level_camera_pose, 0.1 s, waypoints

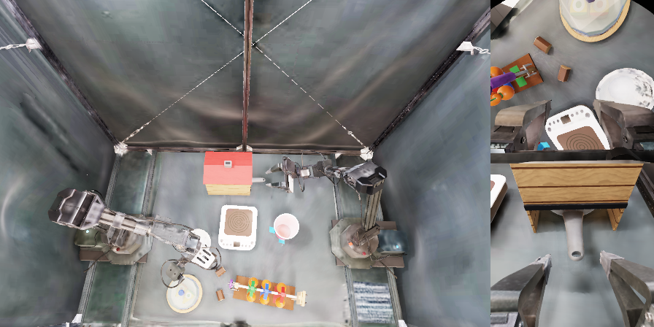R 126 1182 495, -91 41 1, 2 1 100, 50. L -120 1084 142, 20 97 -13, -79 24 57, 56. Camera 1233, 2 90 43, 100 -2 0
R532796374409541501502501600050 L470771285520597487421524557056

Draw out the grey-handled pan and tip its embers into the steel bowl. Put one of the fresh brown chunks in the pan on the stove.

R532795374409541501502501600050 L470775278516598491429518568056
